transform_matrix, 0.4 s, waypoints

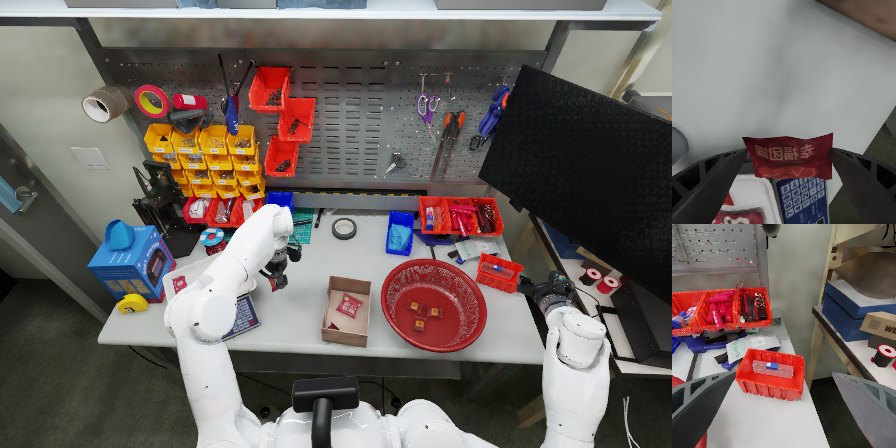R 397 -638 260, 84 -28 -47, -32 -95 0, 77. L 508 160 164, 7 12 -99, -96 -25 -10, 64. Camera -126 -18 1120, 67 -3 -74, -6 -100 -2
right matrix: 0.447 -0.317 0.836 0.397 -0.151 -0.948 -0.279 -0.638 0.881 -0.001 -0.472 0.260; gripper: 0.077
left matrix: 0.258 -0.964 0.071 0.508 -0.962 -0.249 0.116 0.160 -0.094 -0.098 -0.991 0.164; gripper: 0.064

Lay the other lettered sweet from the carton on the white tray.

right matrix: 0.448 -0.318 0.836 0.397 -0.152 -0.948 -0.280 -0.639 0.881 -0.002 -0.473 0.260
left matrix: 0.428 -0.903 0.045 0.540 -0.889 -0.411 0.202 0.283 -0.164 -0.126 -0.978 0.163; gripper: 0.024
